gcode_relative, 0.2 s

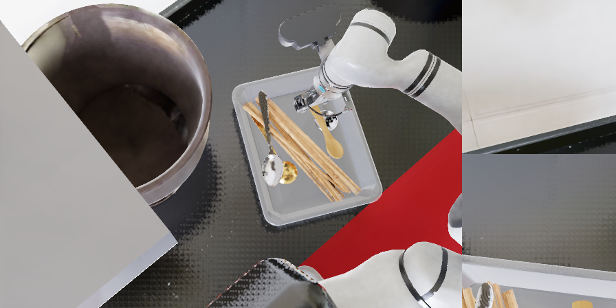R 301 -353 18, 16 -6 -99, -31 -95 1, 38. L 432 321 202, 79 -22 -57, -27 -96 -1, 66. Camera 102 14 944, 23 -19 -96, -64 -77 0

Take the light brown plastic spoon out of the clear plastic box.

T1 G91 G1 X-0.2 Y-0.5 Z0.0 A-0.1 B0.1 C-0.1 S33.2
